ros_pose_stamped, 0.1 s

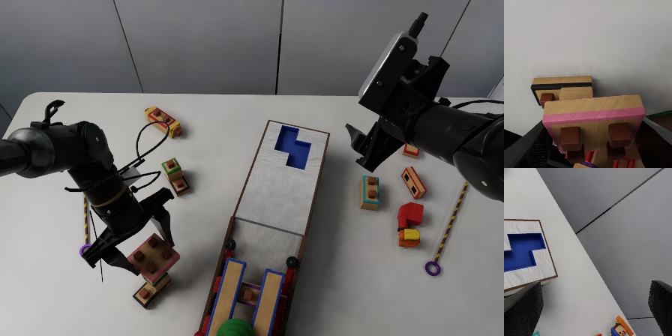R 362 -166 278, 82 27 -51, 56 -53 64, 82. L 210 181 73, -31 -31 -90, 78 -62 -6, 63. Camera -35 5 665, 58 1 -81, 1 -100 0
right_pose: {position: {x: 0.3622, y: -0.1664, z: 0.2783}, orientation: {x: 0.730, y: 0.469, z: 0.481, w: 0.127}}
right_gripper: {position: 0.0816}
left_pose: {position: {x: 0.2101, y: 0.1806, z: 0.0728}, orientation: {x: 0.873, y: 0.431, z: -0.214, w: 0.071}}
left_gripper: {position: 0.0629}

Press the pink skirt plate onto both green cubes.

right_gripper: {position: 0.0814}
left_pose: {position: {x: 0.2111, y: 0.1801, z: 0.0705}, orientation: {x: 0.869, y: 0.426, z: -0.228, w: 0.107}}
left_gripper: {position: 0.0499}
